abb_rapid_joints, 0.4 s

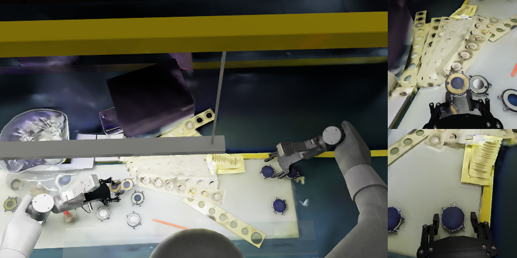R joints 61 50 -90 -48 39 -31 78, 404 -288 42, -16 69 -71, 97 22 0, 57. L joints 2 69 31 -85 -40 -14 -49, 351 272 59, 33 -78 -54, -92 -39 0, 29. Camera 79 12 1181, 40 -2 -92, -5 -100 0
T_ROB_R: MoveAbsJ [60.7,49.6,-90.0,-47.7,39.2,-31.0,78.4], vmax, fine, tool0;
T_ROB_R: g_MoveTo 57.0;
T_ROB_L: MoveAbsJ [2.1,68.6,30.5,-84.7,-39.8,-13.7,-49.4], vmax, fine, tool0;
T_ROB_L: g_MoveTo 28.6;

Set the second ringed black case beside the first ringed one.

T_ROB_R: MoveAbsJ [61.9,49.7,-92.3,-47.7,39.8,-31.5,78.0], vmax, fine, tool0;
T_ROB_R: g_MoveTo 57.1;
T_ROB_L: MoveAbsJ [6.6,72.1,28.5,-78.0,-45.8,-18.9,-50.0], vmax, fine, tool0;
T_ROB_L: g_MoveTo 21.5;
